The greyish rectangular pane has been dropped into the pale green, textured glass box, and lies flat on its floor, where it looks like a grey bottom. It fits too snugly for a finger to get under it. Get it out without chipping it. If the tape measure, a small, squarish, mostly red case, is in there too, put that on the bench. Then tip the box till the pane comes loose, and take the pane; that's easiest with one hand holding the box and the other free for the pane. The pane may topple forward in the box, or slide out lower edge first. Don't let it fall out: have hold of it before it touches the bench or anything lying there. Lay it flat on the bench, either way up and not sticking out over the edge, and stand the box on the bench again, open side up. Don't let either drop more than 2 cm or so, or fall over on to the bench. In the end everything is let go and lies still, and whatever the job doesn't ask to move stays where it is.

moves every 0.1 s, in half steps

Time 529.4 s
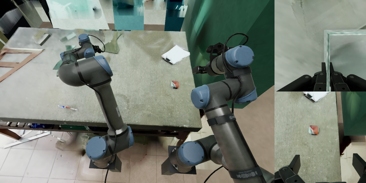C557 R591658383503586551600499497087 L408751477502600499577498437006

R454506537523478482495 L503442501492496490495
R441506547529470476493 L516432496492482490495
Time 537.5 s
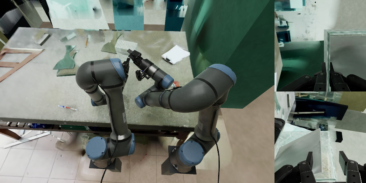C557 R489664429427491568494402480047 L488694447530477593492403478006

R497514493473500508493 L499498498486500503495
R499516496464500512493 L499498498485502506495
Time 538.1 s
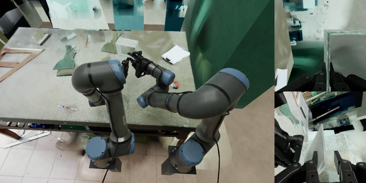C557 R488671429427514567509405530026 L487693447531493595497400493006

R505528513443500520483 L502498499485500506495
R503528514453500516491 L501496497484500504495
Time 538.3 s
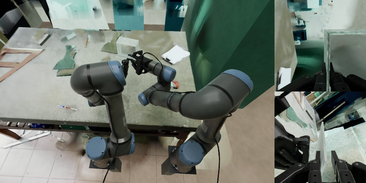C557 R489674430426521563515413547017 L488693447531498595499400498006

R504526516469500510487 L499496498488500503495
R504526516481500507494 L499498498493500503495
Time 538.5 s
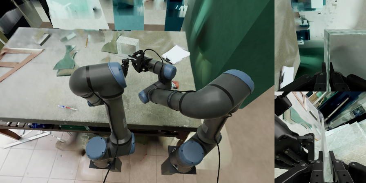C557 R489676431425524561518418554010 L488693447531501595500400502006

R503522512493500503494
R501514508
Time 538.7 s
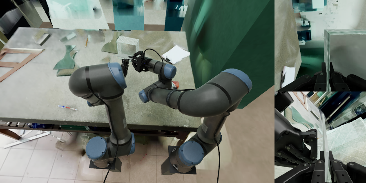C557 R489678432425525561519420556007 L487693447531502595501400502006

R501504504500500500492
R501500502500500500493
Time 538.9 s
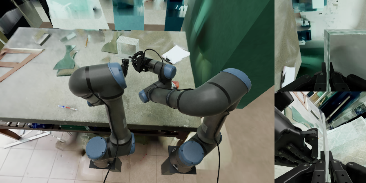C557 R489679433425525561519420557006 L487693447531502595501400502006

R501498502500500500493
R501498502500500500495
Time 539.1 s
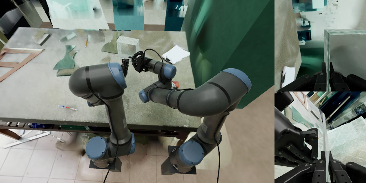C557 R489678433425525561519420557005 L487693447531502595501400502006

R501498502500500500495
R501498502500502500495
hold
R499494496
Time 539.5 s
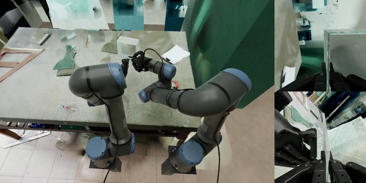C557 R489678433425525561519420556005 L487693447531502595501400502006

R497492488
R492480473
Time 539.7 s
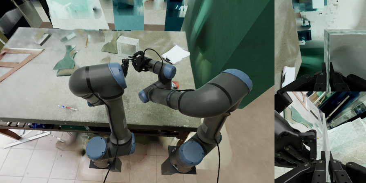C557 R489677432425525561519420556005 L487693447531502595501400502006

R487470462
R483458451
